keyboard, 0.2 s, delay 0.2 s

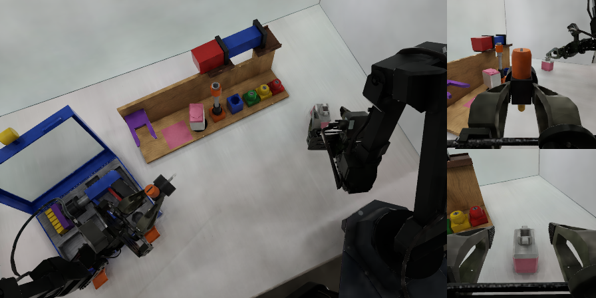R 267 666 354, -5 28 96, 100 4 4, 68. L -157 620 125, 67 -4 74, 74 0 -68, 26. Camera 763, -1 94 35, 100 1 0

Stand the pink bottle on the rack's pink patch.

R> f7 x1 L> x26
